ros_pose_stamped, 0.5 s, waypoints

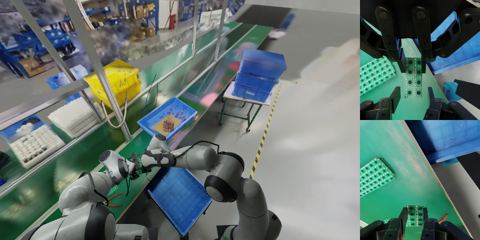R 401 293 310, -20 42 -88, -91 -42 1, 28. L 380 338 305, 11 -26 -96, -91 -41 0, 48. Camera -50 46 1326, 68 -2 -73, -3 -100 1
right_pose: {position: {x: 0.4006, y: 0.2934, z: 0.3097}, orientation: {x: -0.816, y: 0.525, z: 0.206, w: 0.128}}
right_gripper: {position: 0.0279}
left_pose: {position: {x: 0.3799, y: 0.3376, z: 0.3046}, orientation: {x: 0.832, y: -0.537, z: 0.117, w: 0.078}}
left_gripper: {position: 0.0477}

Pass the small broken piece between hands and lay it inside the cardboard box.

right_pose: {position: {x: 0.4005, y: 0.2933, z: 0.3098}, orientation: {x: -0.816, y: 0.525, z: 0.206, w: 0.128}}
right_gripper: {position: 0.0121}
left_pose: {position: {x: 0.3781, y: 0.3374, z: 0.3044}, orientation: {x: 0.833, y: -0.535, z: 0.118, w: 0.078}}
left_gripper: {position: 0.0120}
